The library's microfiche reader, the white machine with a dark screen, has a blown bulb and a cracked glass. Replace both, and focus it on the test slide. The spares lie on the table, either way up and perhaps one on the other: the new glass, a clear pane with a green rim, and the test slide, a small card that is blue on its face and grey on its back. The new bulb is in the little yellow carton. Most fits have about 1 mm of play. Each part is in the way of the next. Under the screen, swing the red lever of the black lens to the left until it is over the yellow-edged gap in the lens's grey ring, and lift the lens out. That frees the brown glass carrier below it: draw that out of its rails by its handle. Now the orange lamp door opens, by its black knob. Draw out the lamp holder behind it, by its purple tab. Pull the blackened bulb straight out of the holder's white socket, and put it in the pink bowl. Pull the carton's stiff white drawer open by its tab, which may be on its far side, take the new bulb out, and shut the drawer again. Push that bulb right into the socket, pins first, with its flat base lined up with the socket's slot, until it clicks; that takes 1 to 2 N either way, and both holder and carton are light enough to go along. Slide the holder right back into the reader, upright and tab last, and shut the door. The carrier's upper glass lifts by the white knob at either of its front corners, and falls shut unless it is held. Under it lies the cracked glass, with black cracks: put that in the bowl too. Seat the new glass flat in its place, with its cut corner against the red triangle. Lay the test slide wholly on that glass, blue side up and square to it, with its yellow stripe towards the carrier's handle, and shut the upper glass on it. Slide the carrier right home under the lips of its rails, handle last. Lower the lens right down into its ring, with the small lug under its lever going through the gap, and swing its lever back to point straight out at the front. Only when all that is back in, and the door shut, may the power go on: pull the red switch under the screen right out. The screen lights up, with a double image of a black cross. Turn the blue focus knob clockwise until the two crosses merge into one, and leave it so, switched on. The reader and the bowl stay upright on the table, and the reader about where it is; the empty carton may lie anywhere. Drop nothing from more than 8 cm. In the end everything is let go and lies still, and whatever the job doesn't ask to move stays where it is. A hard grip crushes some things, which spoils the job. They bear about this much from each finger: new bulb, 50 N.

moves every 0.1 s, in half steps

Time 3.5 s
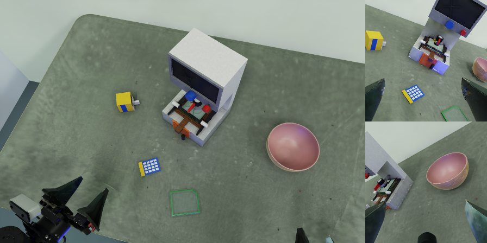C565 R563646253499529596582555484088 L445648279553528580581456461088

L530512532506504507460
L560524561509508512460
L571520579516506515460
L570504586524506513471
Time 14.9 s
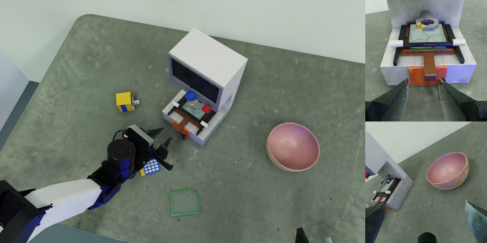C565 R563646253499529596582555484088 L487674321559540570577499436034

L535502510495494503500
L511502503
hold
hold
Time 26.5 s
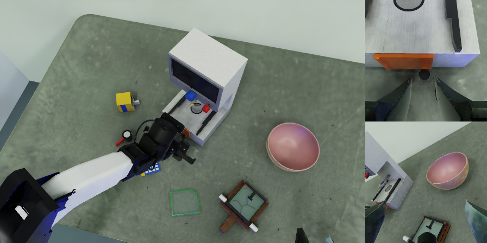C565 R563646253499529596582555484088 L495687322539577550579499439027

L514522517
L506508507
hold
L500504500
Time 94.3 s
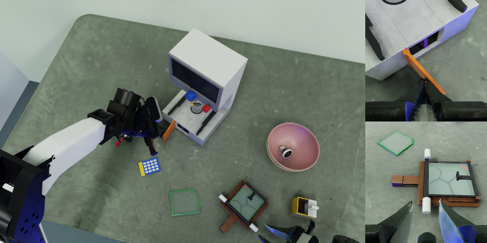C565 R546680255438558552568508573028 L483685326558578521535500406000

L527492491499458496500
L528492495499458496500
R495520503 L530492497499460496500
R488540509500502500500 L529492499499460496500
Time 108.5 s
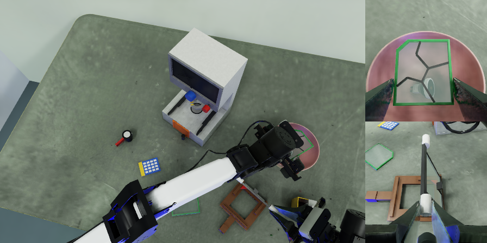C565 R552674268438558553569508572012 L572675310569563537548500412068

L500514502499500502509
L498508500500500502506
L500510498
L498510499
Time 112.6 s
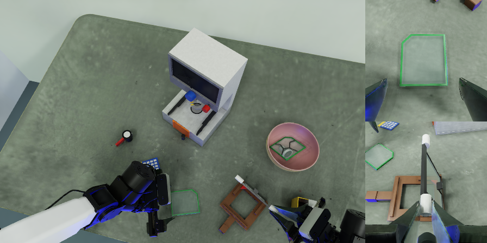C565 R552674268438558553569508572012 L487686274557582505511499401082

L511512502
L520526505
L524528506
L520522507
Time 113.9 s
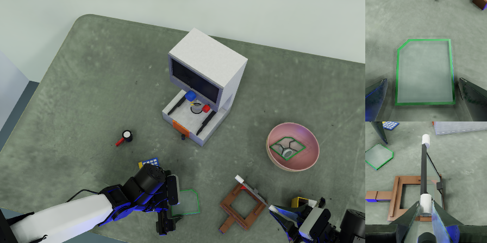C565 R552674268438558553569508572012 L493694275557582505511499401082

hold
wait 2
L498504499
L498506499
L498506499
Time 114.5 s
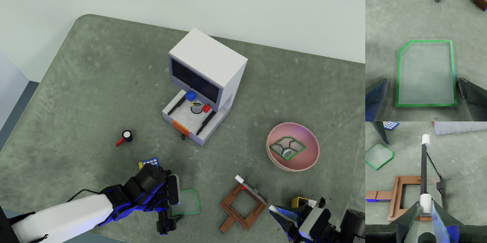C565 R552674268438558553569508572012 L493694275558582506511499401082

L497506497
L497504497
L495506497
L495506497
L495506497
L495506497
L495504497
L495504497
L495504497
L495504497
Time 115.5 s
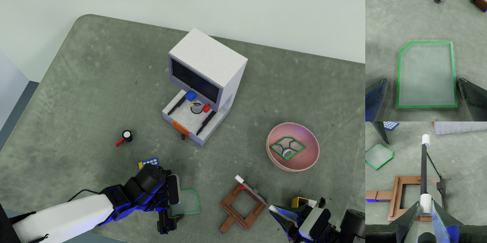C565 R552674268438558553569508572012 L493694275558581506511499401082

L495504497499498502460
L495504497499498502460
L495504497499500502460
L495504497499500502460
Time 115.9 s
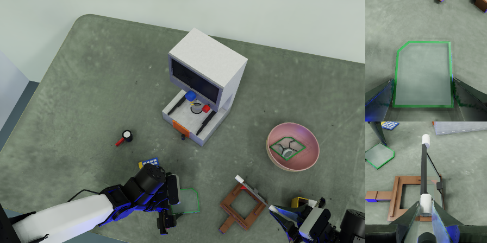C565 R552674268438558553569508572012 L493694275558581506511499401067

L497504497499500502460
L497504497
L501476496498496500490
L504448493499494502490
L541430484500472500490
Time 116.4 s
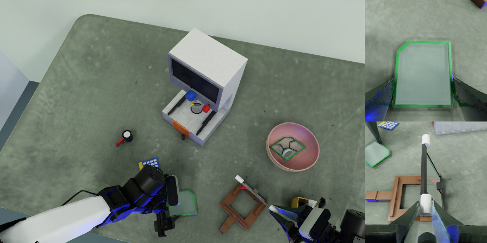C565 R552674268438558553569508572012 L492691273553585507516498401067

L583418476503452497490
L607436466503440495490
L609458467501434496490
L605476468501434494490
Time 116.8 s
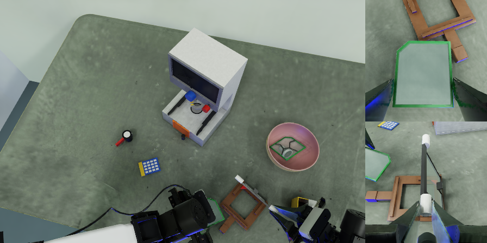C565 R552674268438558553569508572012 L510683263544586524547501412067

L602478469501436494490
L592482488501450494490
L580486505499462496490
L566496533498478499490
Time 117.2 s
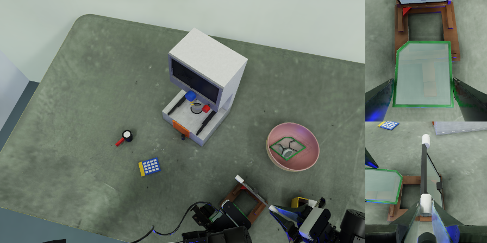C565 R552674268438558553569508572012 L525684260533588535569502428067

L563504546496490499490
L553508549495496497490
L549508540
L544504526501502494490
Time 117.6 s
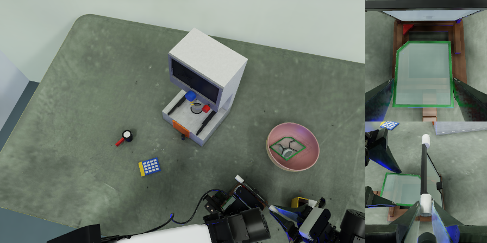C565 R552674268438558553569508572012 L532688268529590533572502431067

L538502522502502491490
L529494516502502491490
L523488511502500491490
L520488507502500491490
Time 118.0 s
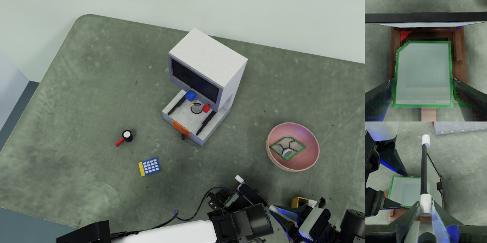C565 R552674268438558553569508572012 L534689269529590533572502430067

L520488505502500491490
L520488505502500491490
L520488507502500491490
L516488506501500494490
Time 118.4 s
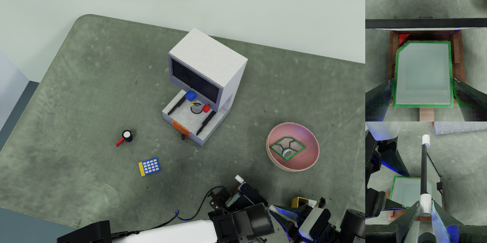C565 R552674268438558553569508572012 L535689270531589533572501430067

L511490503
L504496501
hold
hold
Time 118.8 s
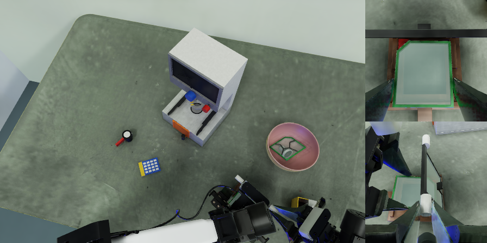C565 R552674268438558553569508572012 L536688270532589533572500430067

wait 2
L500504498500498500490
L501508496499496502490
L502510500
L501510504
L503506505501498498490
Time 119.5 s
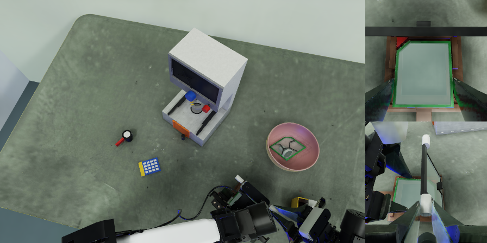C565 R552674268438558553569508572012 L537690270531589533573501431067

L506504507503498495490
L505508505508498492490
L503510503512498489490
L499506502509498494490
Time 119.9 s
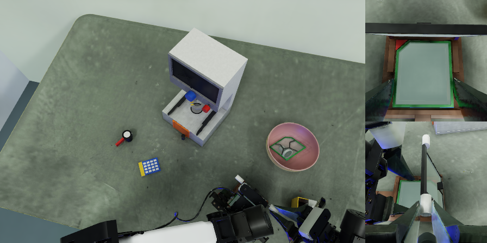C565 R552674268438558553569508572012 L538691271535586538573500432067

hold
hold
hold
L498500499500500500514
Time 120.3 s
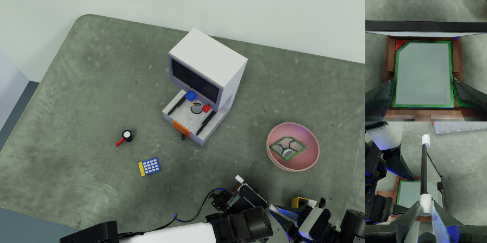C565 R552674268438558553569508572012 L538692271536585538573500432068

L498500500500500502513
L498500500500500502510
hold
L484474485
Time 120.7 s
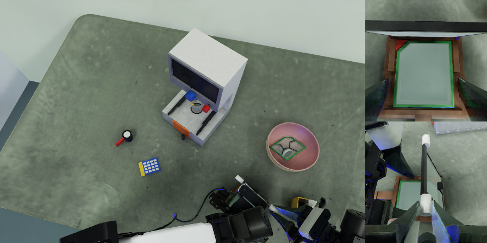C565 R552674268438558553569508572012 L537691271535585538573500432079

L470446470
L447440470501504498482
L428450468503506495482
L415478504501512498491
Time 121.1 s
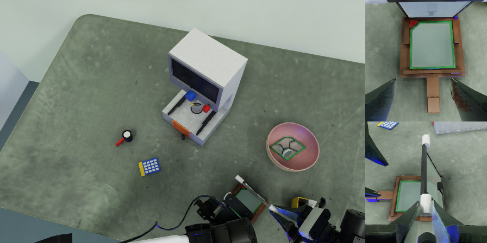C565 R552674268438558553569508572012 L525682265536585537570501429062

L413494540503518495500
L413502558502522493500
L418500553502526493500
L422496550502526493500
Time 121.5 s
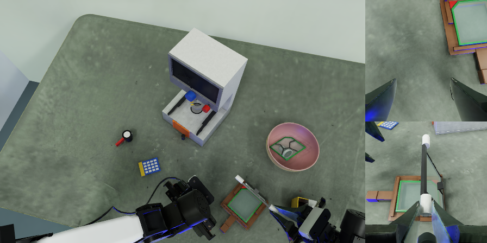C565 R552674268438558553569508572012 L505684275541585533562500422062

L420498551502526493500
L418500551502528493500
L416500551502528493500
L417498549502530493500
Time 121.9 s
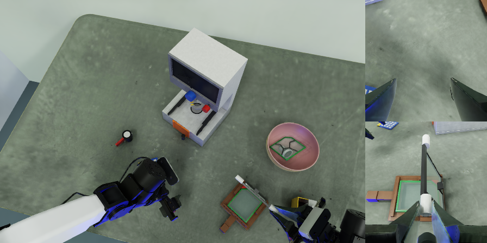C565 R552674268438558553569508572012 L487685286547584527551499414062

L417500547504530493500
L414502546502530493500
L414502544503530495500
L429500536503528495500
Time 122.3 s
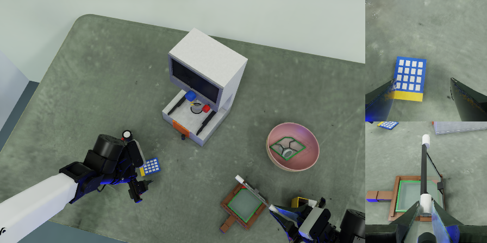C565 R552674268438558553569508572012 L468686296552583521539499408062

L445498528503524495500
L476496512501518496500
L498496500501510496500
L507494496501506494500
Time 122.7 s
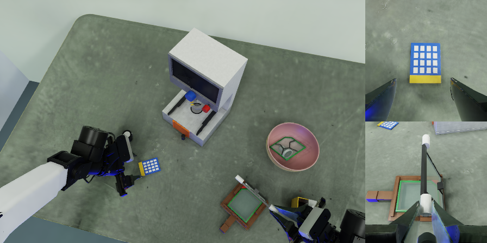C565 R552674268438558553569508572012 L463687299553583517531499405062

L508494498499504494500
L506494499
L506494499
L504494501
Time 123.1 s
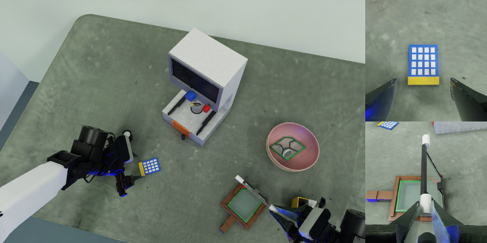C565 R552674268438558553569508572012 L463687299555582516530498405062

L502496501
hold
hold
hold
L509514504
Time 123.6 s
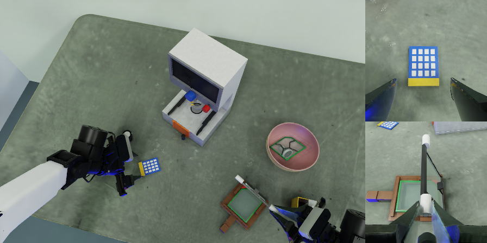C565 R552674268438558553569508572012 L464687299555582515530498404062

L518528508
L521530509
L516526508
L512524507
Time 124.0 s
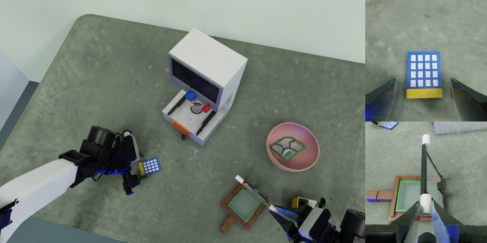C565 R552674268438558553569508572012 L467691300556581515529498404062

L512526505
L505518503
L500508502
L498504500
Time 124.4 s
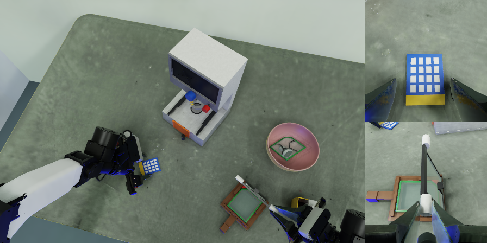C565 R552674268438558553569508572012 L469693301556581515529498404062

L498506500
L498504500
L498504500
L498504499
L498504499
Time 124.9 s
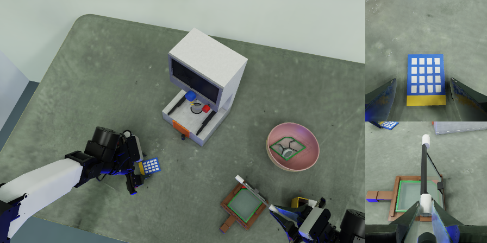C565 R552674268438558553569508572012 L469694301556581516529498404062

L498504499
L498504499
L498504499
L498504499
L498502499
L498502499
L499502496
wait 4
L500502498500500500460
L500502498500500500460
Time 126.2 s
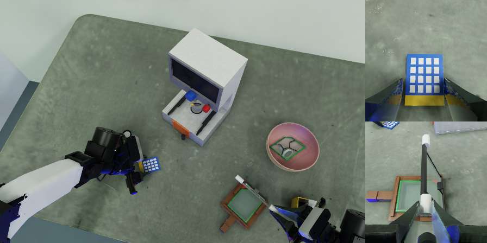C565 R552674268438558553569508572012 L469694302556581517530499405045

L500500498500500500460
L500500498498500500460
L500502498498500500460
L499502496498500500460
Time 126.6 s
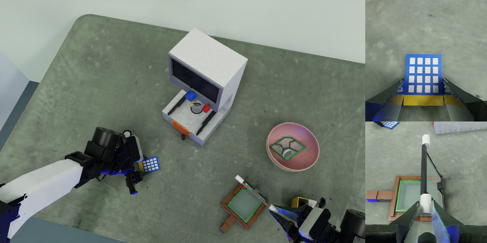C565 R552674268438558553569508572012 L469694302556581517530499405043

L506476492
L514450488498496500490
L549448472502488500490
L587456460507480496490
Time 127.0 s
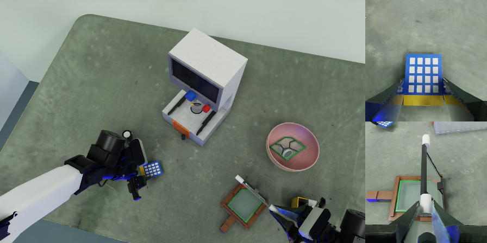C565 R552674268438558553569508572012 L473689295551584516534497406043

L601468451505474497490
L600468455505470497490
L601464459507468494490
L605462458506470492490
